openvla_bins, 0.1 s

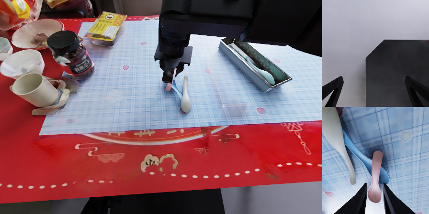R 38 -117 485, 2 44 90, -98 -18 11, 25. L -242 408 696, 0 16 99, 100 -1 0, 99. Base. Camera 422, -1 -50 -86

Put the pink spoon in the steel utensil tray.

130 132 130 125 130 126 62 128 128 128 128 128 128 253 128 128 128
